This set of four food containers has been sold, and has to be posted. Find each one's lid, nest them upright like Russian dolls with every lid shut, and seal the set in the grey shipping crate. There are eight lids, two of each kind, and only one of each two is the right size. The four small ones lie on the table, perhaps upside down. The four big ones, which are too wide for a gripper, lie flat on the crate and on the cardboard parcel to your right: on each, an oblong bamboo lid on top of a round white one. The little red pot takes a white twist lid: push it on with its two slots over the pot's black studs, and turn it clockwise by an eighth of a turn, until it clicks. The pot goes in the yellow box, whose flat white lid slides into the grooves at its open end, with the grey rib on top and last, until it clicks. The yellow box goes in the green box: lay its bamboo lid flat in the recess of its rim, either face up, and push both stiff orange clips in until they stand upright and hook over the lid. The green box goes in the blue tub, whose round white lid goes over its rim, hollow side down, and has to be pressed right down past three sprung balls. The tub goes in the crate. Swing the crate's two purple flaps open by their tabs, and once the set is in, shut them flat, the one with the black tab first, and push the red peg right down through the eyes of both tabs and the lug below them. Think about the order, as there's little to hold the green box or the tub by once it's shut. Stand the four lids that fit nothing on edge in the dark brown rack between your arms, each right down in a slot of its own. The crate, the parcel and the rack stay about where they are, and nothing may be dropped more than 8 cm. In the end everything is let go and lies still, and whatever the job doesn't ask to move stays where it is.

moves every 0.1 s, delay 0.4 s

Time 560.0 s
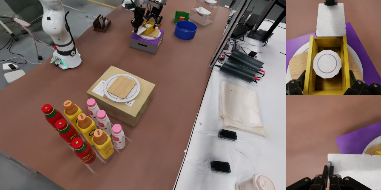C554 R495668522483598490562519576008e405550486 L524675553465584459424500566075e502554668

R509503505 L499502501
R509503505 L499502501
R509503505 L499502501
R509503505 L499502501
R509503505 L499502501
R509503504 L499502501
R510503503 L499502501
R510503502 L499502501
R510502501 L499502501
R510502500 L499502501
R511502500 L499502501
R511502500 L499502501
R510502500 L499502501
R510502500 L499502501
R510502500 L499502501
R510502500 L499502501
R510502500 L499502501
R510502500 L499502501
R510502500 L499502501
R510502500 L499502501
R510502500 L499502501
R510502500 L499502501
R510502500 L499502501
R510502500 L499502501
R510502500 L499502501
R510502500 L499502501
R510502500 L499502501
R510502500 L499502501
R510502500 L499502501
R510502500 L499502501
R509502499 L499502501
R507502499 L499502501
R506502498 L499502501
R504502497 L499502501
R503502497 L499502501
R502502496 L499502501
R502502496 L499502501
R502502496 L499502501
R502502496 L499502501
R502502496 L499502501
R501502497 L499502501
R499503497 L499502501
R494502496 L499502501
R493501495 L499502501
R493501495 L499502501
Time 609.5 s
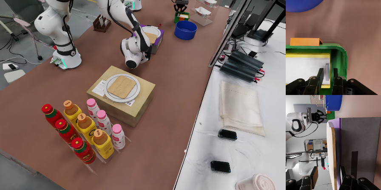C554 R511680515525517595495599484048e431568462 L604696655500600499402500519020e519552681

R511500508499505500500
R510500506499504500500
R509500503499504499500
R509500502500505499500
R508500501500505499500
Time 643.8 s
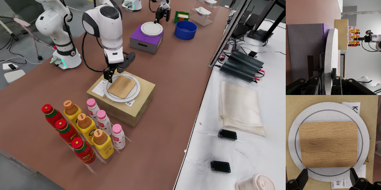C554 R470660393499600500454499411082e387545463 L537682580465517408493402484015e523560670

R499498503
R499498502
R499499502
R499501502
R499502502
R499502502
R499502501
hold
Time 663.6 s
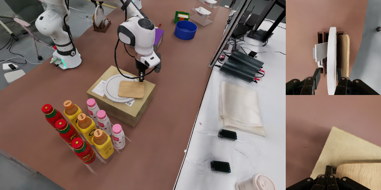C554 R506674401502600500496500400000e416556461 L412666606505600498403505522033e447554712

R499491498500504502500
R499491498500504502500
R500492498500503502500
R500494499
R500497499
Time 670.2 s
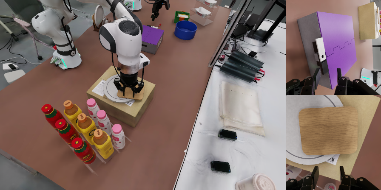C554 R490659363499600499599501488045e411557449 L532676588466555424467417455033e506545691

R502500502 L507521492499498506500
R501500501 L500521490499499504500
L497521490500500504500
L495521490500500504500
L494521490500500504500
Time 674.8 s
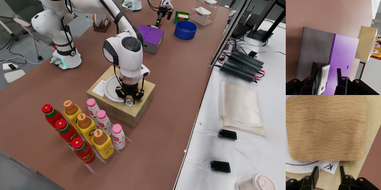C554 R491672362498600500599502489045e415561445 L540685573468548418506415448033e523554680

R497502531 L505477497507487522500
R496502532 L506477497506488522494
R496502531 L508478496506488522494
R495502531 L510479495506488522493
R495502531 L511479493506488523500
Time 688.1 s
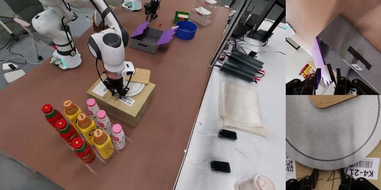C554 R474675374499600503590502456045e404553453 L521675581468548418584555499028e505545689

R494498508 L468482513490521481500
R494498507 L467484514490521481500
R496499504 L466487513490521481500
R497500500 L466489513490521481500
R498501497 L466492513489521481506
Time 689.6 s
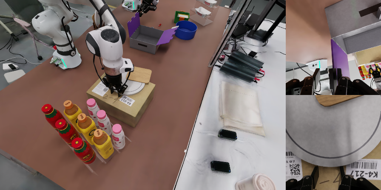C554 R472674376499600500589500454045e401551455 L499669588453547425574475438034e493543696

R502501498 L480511506488519484500
R502501498 L483509505491515490500
L485509504492514491500
L486509503492513492500
L486508502493513492500
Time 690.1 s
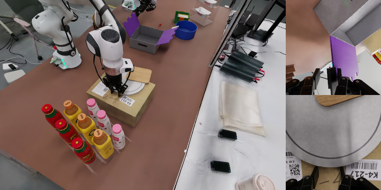C554 R472674376499600500589501454045e401551455 L493672590449548428547446431034e493543695

L486508502493513492500
L487507501493513492500
L488507500493512493500
L489506500494511494500
L490504499496509497500
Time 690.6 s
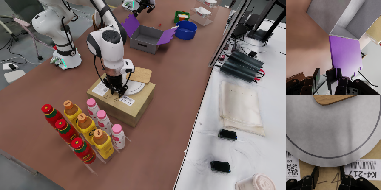C554 R472675375499600500589501454045e402551454 L491675591447548430532434432034e495543693

L491503498498507499500
L493501498499505500500
L493500498500504501500
L493500498500504501500
L493500498500504501500
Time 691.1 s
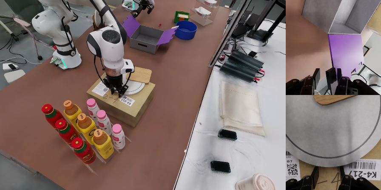C554 R472675375499600500589501454045e402551454 L489677592446548431519427435034e497544692

L494500498500503501500
L496500498
L498500499
hold
hold
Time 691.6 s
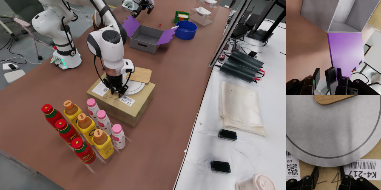C554 R472675375499600500589501454045e402551454 L488677591444548432516426435034e497544691

hold
hold
hold
hold
hold
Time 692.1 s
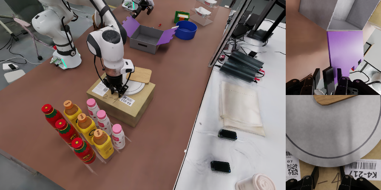C554 R472675376499600500589501454045e402551454 L487677591443547433516426434034e499544690

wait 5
R499485500 L503497509
R499472499 L506494518
R501459502497503498500 L510490528
R503452504493506496500 L513486535
R501464505493505497500 L511487529
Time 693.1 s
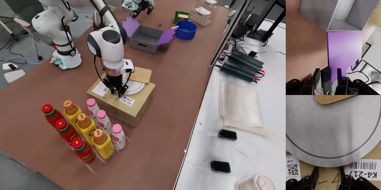C554 R472675376499600500589501454045e401551455 L487677591443547433516426434034e498544691

R503472514490508496500 L521487527501501496500
R505480521488510495500 L531487525502503493500
R506487521488510495500 L533488520501503493500
R509490524487509493500 L540491513501503492500
R509491523487510493500 L542494507502505491500
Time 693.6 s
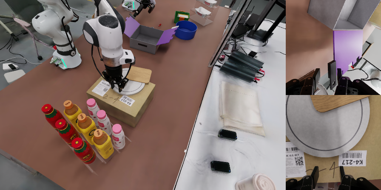C554 R474660375502600495587496451045e395548458 L490676598441547434516427434034e496543695

R510492523486510492500 L547496502503506490500
R507495519490507494500 L537497497502504492500
R508496521490507493500 L539499496502504492500
R510497521490508493500 L541503497503506491500
R512497523488509492500 L548506497504507490500
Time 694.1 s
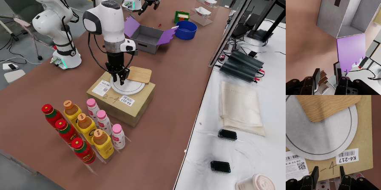C554 R477654381506597478579482441045e386545465 L504673605442555441503429430034e493542699

R510499521491507493500 L540506494502504493500
R511499523491507493500 L542507493502504493500
R511499523490507492500 L544509494503506492500
R513498525488508492500 L550509494503507491500
R510500522491506493500 L540506492502505493500
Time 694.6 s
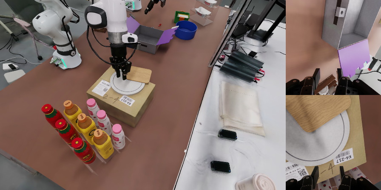C554 R480652387508593465572470437045e382544468 L517671606443563447491432428034e496542699

R510500523491506493500 L542507491502505493500
R510500523490507493500 L543508493502506492500
R511500525489509492500 L549507493503507491500
R507501521492507494500 L540506492501505493500
R508501522491507494500 L542506491501505493500
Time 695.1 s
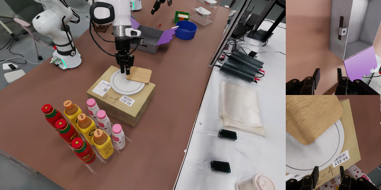C554 R485651394510587452563457435045e381544471 L531672606446571455478436426034e503543697

R509501522490507494500 L543507492502506492500
R511502526488509494500 L549507493503507491500
R510504523492506495500 L539506491501505494500
R512507523492506495500 L541506490501505494500
R514508522491507495500 L543507491501506493500
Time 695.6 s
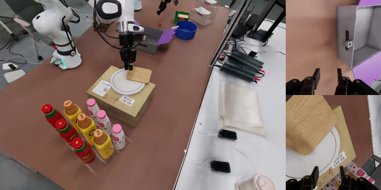C554 R489649401510578439552443436045e382544473 L547673607451579464464444426034e510545694

R517509523489509494500 L549507492502507491500
R517509520492506496500 L539505491501505494500
R521510521491506495500 L540505490501506494500
R522509520490507495500 L542506491501507493500
R523510522489508494500 L548506491502508492500
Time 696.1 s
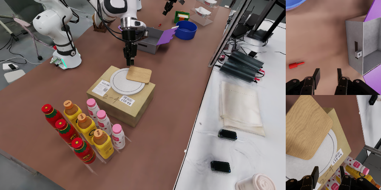C554 R490648408508570429542433439045e384544475 L560673607456585470454451426034e516547692

R522511519492506495500 L537505490501506494500
R523512520491506495500 L538505490501506494500
R522512520490507495500 L539506490502507494500
R523512523489508494500 L545506491503509493500
R521513520492505495500 L535505489502507495500
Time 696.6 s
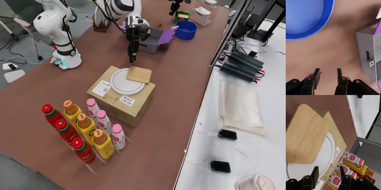C554 R493648415504559419531423445045e391545475 L576674608464591477443460429034e522550690

R522515520491505495500 L536506488502507495500
R521516519490507495500 L538506489502508494500
R522516522488508494500 L544506490503509493500
R521517519491506496500 L534505489501507495500
R521521520491506496500 L536506489501507495500
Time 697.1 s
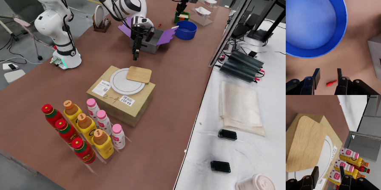C554 R498648422499548413521415452045e401548475 L591674608472595484433469432034e528554687

R520523518490507495500 L539507490502509494500
R520524519488508494500 L545507491503510493500
R518522516491505496500 L534506489502509495500
R518528516491505496500 L536507488501510495496
R517531513490506495500 L537508489502511494500
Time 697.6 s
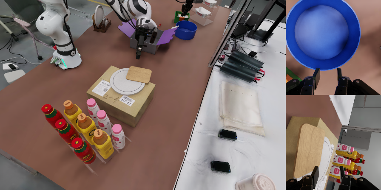C554 R501650428491536407510408463045e415554476 L606674608482598490426480436034e534559684

R516532512489507495500 L539507490502511494500
R516531510490506496500 L535507490501510495500
R514531506493504497500 L530507490501509496500
R512529501495502498500 L525508491501508497500
R509525498496500498500 L521507491501508498500
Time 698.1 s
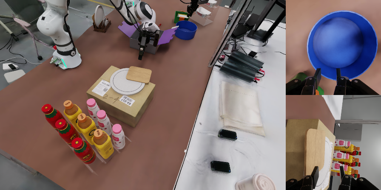C554 R504655433484526405502404473045e426562478 L619674608491599496420490441030e538563681

R507521497497500498500 L517507490500507498500
R506518499497499499500e512515500 L514507490500507499500
R506517500 L512507491500506499500
R506518501 L512507492500506499500
R505520501499499499500 L511506492500506499500
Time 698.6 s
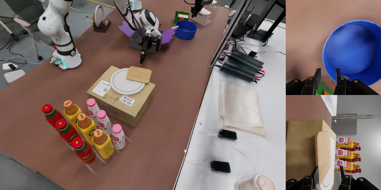C554 R506663434479520404498402480045e435571479 L630675608497600499416497446030e542568679

R505520500 L511506492500506499500
R505518500 L508507492500506500500
R505516500 L505507492500505501500
R505514500 L502507492499505501500
R505513500 L502507492499504501500
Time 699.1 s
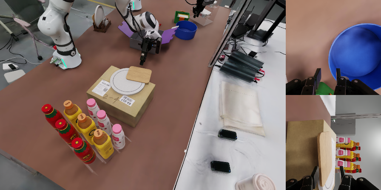C554 R506665433478518404497402482045e437573479 L634675608500600500415500448030e543570678

R504512500 L501507492499504501500
R503510501 L501507492499504501500
R502506501 L501506493499504501500
R502502501 L501505494
L500502496
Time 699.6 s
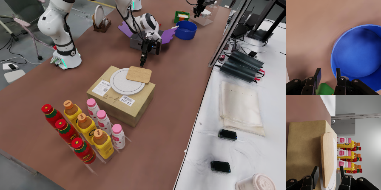C554 R507667433479518404497402482045e438574479 L636675608501600501414501449030e544571677

R501498501
L499498499
L498498500
L498498500
L497499500
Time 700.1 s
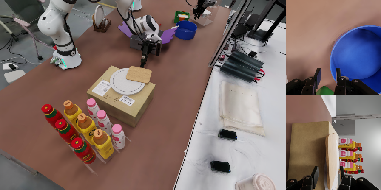C554 R507669433479518404497402483045e440576479 L636677606501600501412501452030e545573676

L497499500
L498499500
R498499499 L498499501
R498499499 L498499501
R498499499 L499499501
R498499500 L499499502
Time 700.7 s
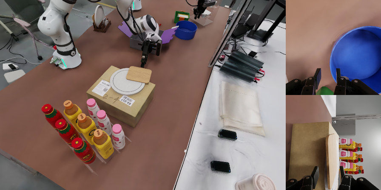C554 R508669433479518404497402482045e440576479 L636676606500600500412500452030e545573676

R498499500 L499499502
R498499500 L499499502
R498500500 L499499502
L499499502
L499499502
L499499502
L499500502
L498500501
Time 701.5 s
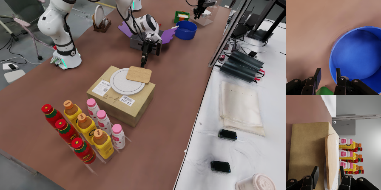C554 R507669433479518404497402482045e439576479 L636676605500600500412500452030e545573676

hold
hold
hold
hold
hold
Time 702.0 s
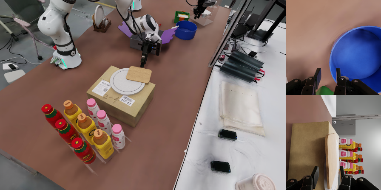C554 R507669433480518404497402482045e439576479 L636676606500600500412500452030e545573676

hold
R499500494 L501512499
R498500487499501500500 L502524500
R497500481 L503534500
R497500479 L505539499
R498499482 L507535497
R498498484 L508531496
R499498487 L508526495
